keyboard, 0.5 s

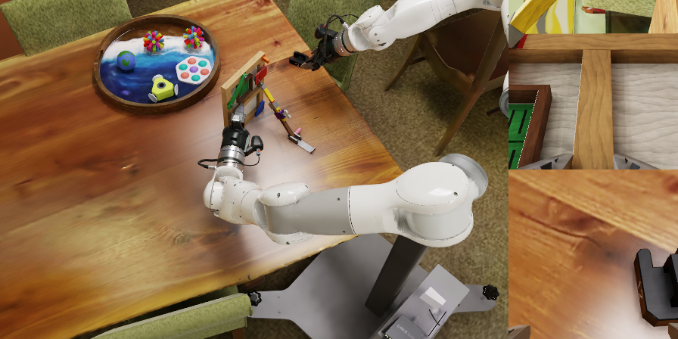R 171 1106 1075, -53 76 37, 56 -2 83, 63. L -45 1095 864, 15 -4 99, -2 100 4, 18. Camera 1204, 0 86 51, 100 0 0

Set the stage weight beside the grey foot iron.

R> d8 f20 w17 k2 q1 l2 L> x18
